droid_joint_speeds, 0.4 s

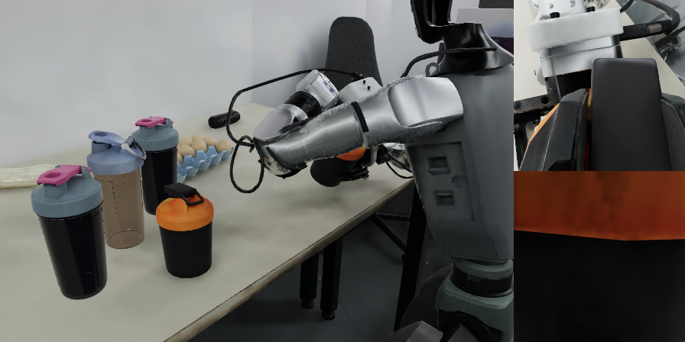R joints -21 -38 29 15 21 -43 50, 247 -38 77, 24 97 -3, 87 -20 46, 79. L joints -71 50 -46 -31 -26 31 -54, 192 -59 150, -13 -79 -60, -79 45 -41, 29. Camera -230 706 411, 63 -68 -37, -73 -68 0

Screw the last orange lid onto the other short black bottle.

[-0.44, -0.10, 0.14, 0.20, 0.09, 0.00, 0.58, 0.54, -0.21, -0.07, -0.20, 0.28, 0.24, -0.60, -0.50, 1.00]
